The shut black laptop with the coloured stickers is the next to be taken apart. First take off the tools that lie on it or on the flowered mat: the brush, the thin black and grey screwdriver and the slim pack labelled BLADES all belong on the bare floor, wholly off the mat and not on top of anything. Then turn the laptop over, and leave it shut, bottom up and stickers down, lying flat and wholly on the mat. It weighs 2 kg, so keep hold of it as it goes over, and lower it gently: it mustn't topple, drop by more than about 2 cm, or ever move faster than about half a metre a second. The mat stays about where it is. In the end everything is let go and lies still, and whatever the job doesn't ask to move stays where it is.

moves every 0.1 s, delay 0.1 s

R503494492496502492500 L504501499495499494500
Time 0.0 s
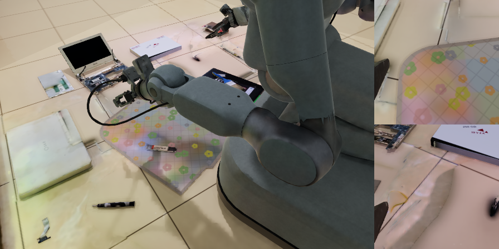C547 R520634530424556533539498592102e649571453 L440638418443559557570499571101e548584313

R505489484491504485500 L508502498489498487500
R501474478489505481500 L509494502486497483500e361473446
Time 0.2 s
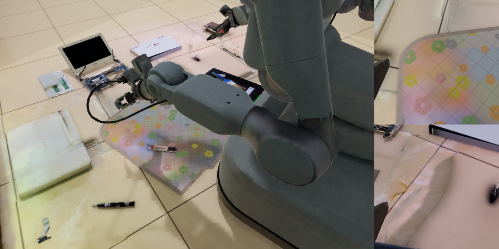C547 R523635527431565531541500591102e649570455 L442640416447567552569498573101e544584311

R502470475487506477500e504408633 L513495499481499481500e330457460
R510475466485504469500e478386651 L522503493475498475500e330451491
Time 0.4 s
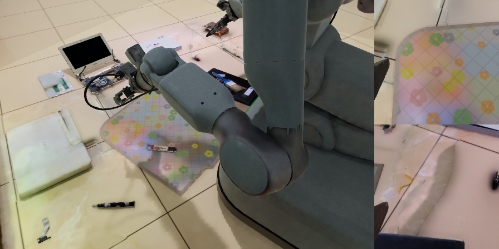C547 R521629525438573529546503589102e650564465 L442638418452573548567495574101e526582305

R520478457481506462500e448384642 L525508482468497470500e337447517
R532477457480507456500e426386626 L526509472463497467500e350446537
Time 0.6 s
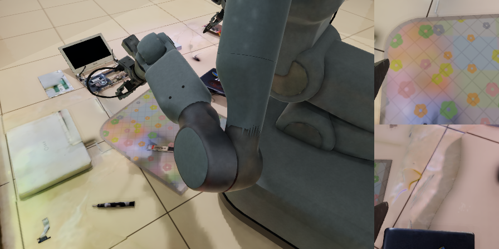C547 R517625520444579524547507588102e647553485 L445637422460580544565491575101e506578304

R547474461479509449500e413391607 L524509464459497464500e368448553
R562474473482511448500e417398583 L519506461460497467500e392453556
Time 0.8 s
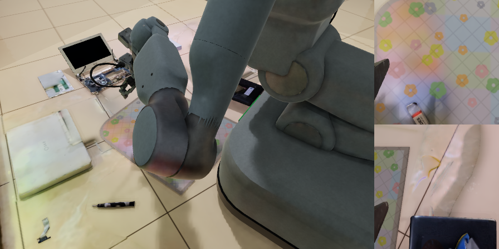C547 R512622511452587514547512588102e638544500 L450639423472589535563490577101e489574308

R572472484483513447500e423408564 L514500463463497470500e404448556
R571474499489512454500e443422545 L505495470472499480500e431457542
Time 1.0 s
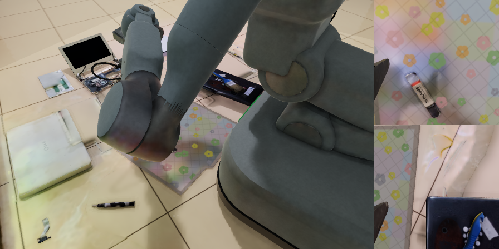C547 R512621503465593506549513586102e628537511 L454642420487597520561492579101e475569315

R562475509494509464500e462436530 L494492478482499490500e459470525
R546478514498506476500e479454517 L487495492494499500500
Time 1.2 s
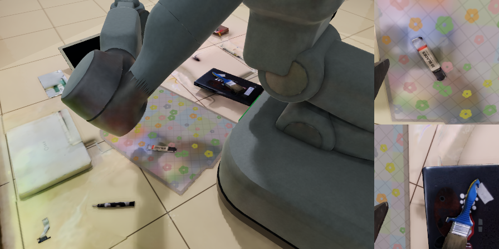C547 R520619501485599500555508583102e620529517 L456640415500600503560498580101e464562322

R524486514501503489500e493475507 L498501498
R505496508502501498500
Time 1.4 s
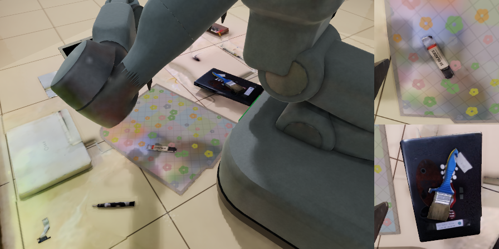C547 R528615503499600499559501581102e616521520 L454640413500600500559500580101e462560323

hold
hold
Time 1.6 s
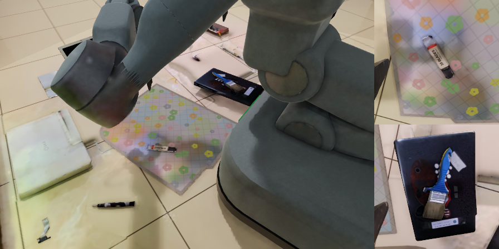C547 R529615504500600500559500581102e616519520 L454640413500600500559500580101e462560323

hold
R504510496499501500500 L503508497500497500491
R508521492499503500500 L506516494500495500491
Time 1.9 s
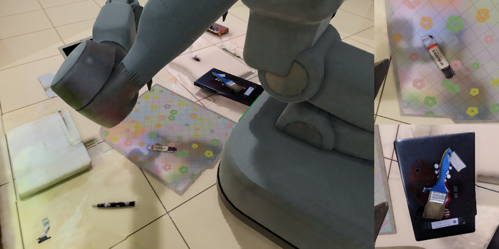C547 R529616504499600500559500580102e616519520 L454640413500600500559500581100e462560323

R517538485497505500488 L514529488500491499478e502497492
R521548480496505501488 L517537486500488499483e502496491
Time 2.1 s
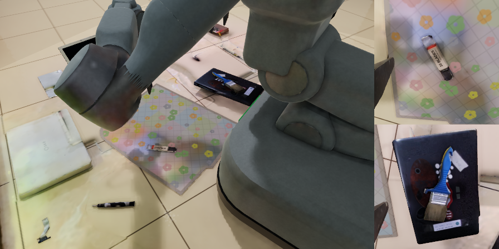C547 R530621503498600500562501579100e617520520 L456644412500600501554500584092e463561322

R526553478496506500483 L518542481498488499471
R525554478496507500489 L520544481499487499479
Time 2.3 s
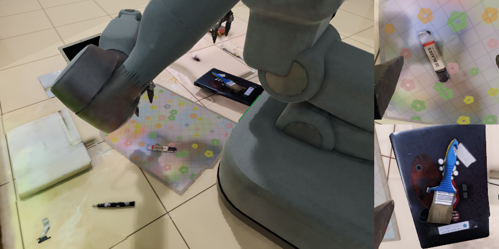C547 R534631499497600498565504576091e619522519 L458652410499600501546500589077e463560320

R525554479496507501487 L522546481499486499474
R525555479496506501491 L523545481499486499484e512509494
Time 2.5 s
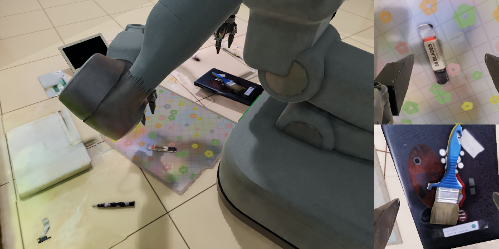C547 R538641495495600495568507573082e620525518 L461661406499600501537500593060e466562318

R525553479497506500494 L521543483500487499490e511509495
R524552480497506500500 L518540483499488499500
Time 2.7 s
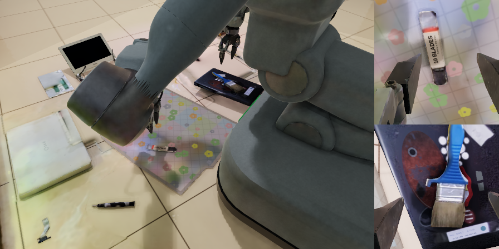C547 R542652491494600493571509570077e620528517 L465669403499600501527499596048e469564317

R519541484497505500500 L515531486499491499500
R516531490498504499500 L512523490499494499500
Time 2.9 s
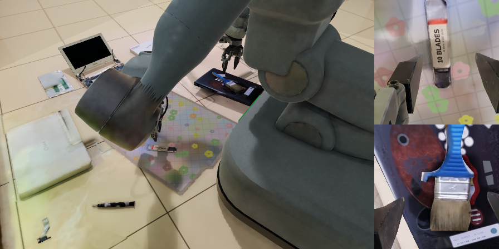C547 R546662486493599492574511567076e619531517 L468677400499600500520500598047e471566316

R507516496 L506512494500496499500
R503506498 L504505498
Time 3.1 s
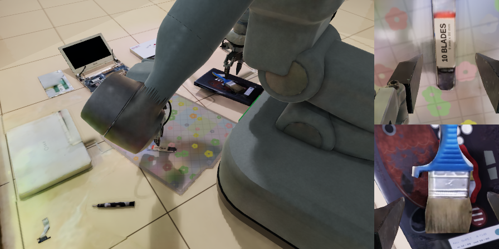C547 R549667485493599491575512565076e619533517 L470680399500600500516500599047e472567316

hold
hold
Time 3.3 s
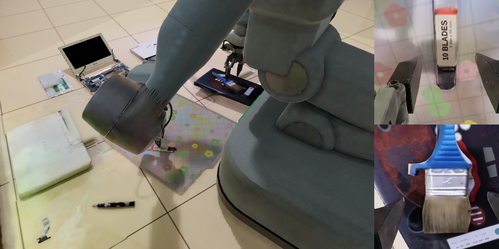C547 R549668485493599491576511565076e619533516 L470681398500600500515500599047e473568316

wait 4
R500503500 L500503500
R500506500 L500505500
R501506500 L501506500
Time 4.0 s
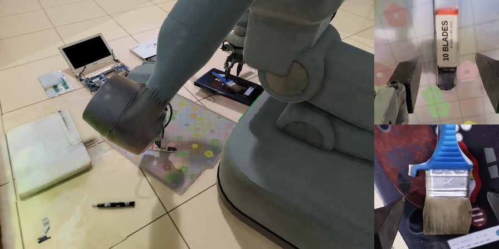C547 R549668485493599491576512564076e618534516 L470682398500600500515500599047e473568316

R502507500 L501507500
R502508499 L501508499
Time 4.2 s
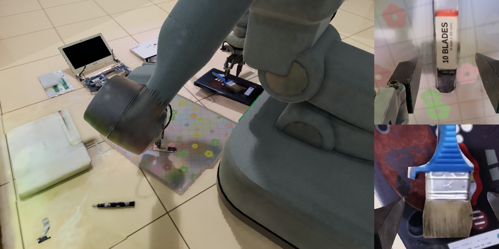C547 R549670485493599491576512564076e618535516 L470683398500600501514499599047e473568316

R502507499 L502507499
R502507499 L502507499
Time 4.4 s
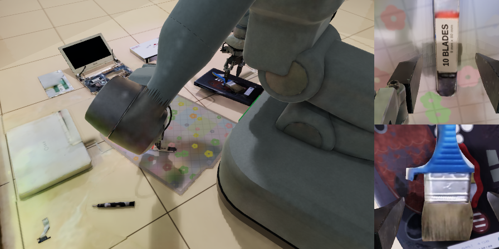C547 R549671485493599491576512564076e617535516 L470684398500600500514499599047e474569317

R502507499 L502507500
R502507499 L502507499
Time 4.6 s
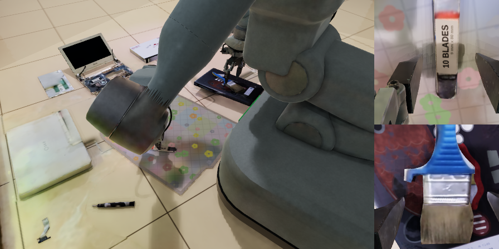C547 R549672484493599491576512564076e617536516 L470685398500600501514499599047e474569317

R501504500 L502507499
R501502500 L502508499
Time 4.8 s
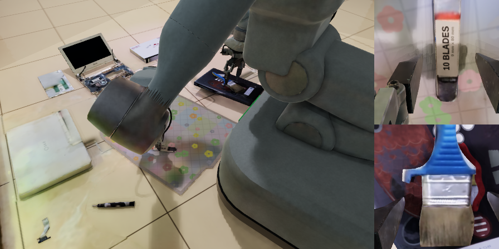C547 R549673484493599491576512564076e616537516 L470687398500600501514499599047e474570317

L502507500
L502506500
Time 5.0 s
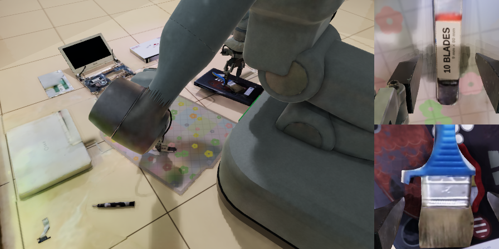C547 R549674484493599491576511564076e616537516 L470688398500600500514499599047e474570318

L502505500
L502504499
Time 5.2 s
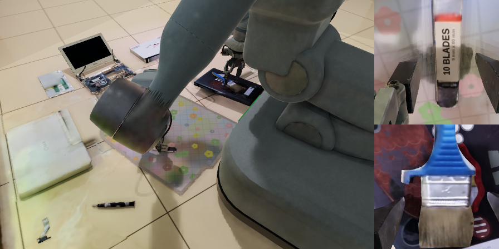C547 R549674484493599491576511564076e616537516 L470689398500600500514499599047e474570318

L502504499
L502504500
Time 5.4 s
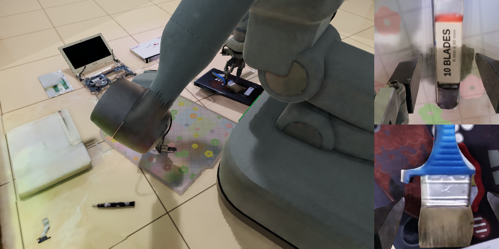C547 R549674484493599491576511564076e616537516 L470690398500600500514500599047e475571318

L502504500
L502504500
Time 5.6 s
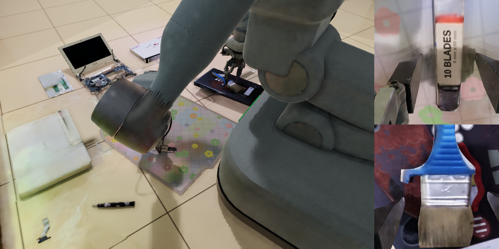C547 R549674484493599491576511564076e616537516 L470690398500600500514500599047e475571319

L502504499
L500500500
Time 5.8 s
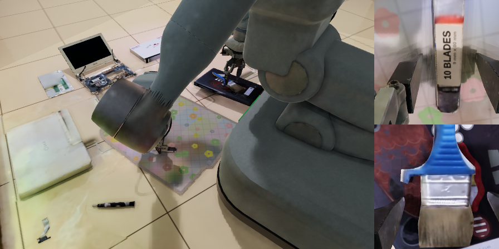C547 R549674484493599491576511564076e616537516 L470691398500600500514499599047e475571319

hold
L500499500
hold
R500506500 L502499499
R500512500 L503498499
R501509500500500500460 L503498499499501500460
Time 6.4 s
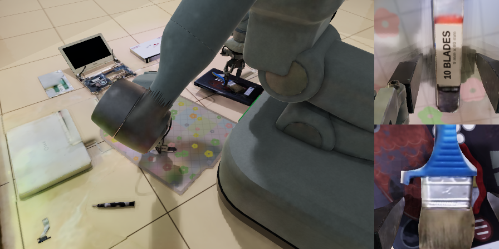C547 R549675484493599490575512565076e616538516 L470690398500600501514499599047e475571319

R501503501500500500460 L502499499499501500460
R500500501500500500460 L502500500500501500464
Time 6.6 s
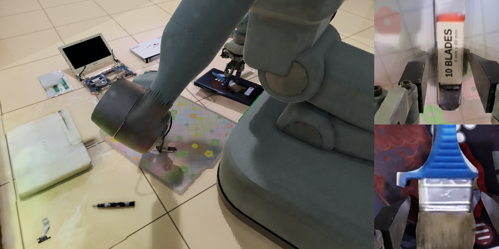C547 R549677484493599490575512565058e615539516 L470690398500600500515500599029e475571319

R500500501500500500460 L501500501500501500478
R500499501500500500460 L501500501500500500478
